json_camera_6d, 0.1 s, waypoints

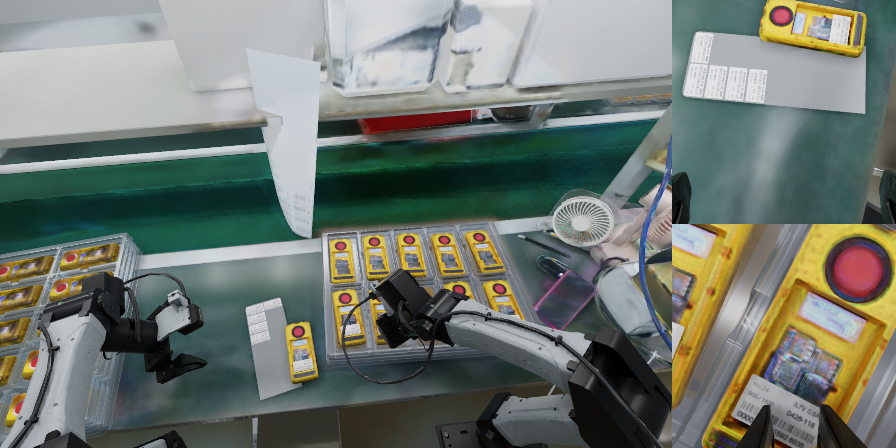R 125 232 812, -19 32 93, 85 -43 32, 23. L -282 235 707, 59 32 74, 40 68 -62, 94. Camera 847, -3 -65 -76
{"right": {"position": [0.125, 0.232, 0.812], "rotation": [-0.497, -0.847, 0.188, 0.846, -0.425, 0.321], "gripper": 0.023}, "left": {"position": [-0.282, 0.235, 0.707], "rotation": [0.700, -0.662, -0.267, 0.404, 0.676, -0.616], "gripper": 0.094}}

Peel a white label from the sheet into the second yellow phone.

{"right": {"position": [0.114, 0.207, 0.807], "rotation": [-0.362, -0.894, 0.262, 0.924, -0.309, 0.225], "gripper": 0.023}, "left": {"position": [-0.282, 0.235, 0.708], "rotation": [0.701, -0.661, -0.267, 0.405, 0.678, -0.614], "gripper": 0.095}}
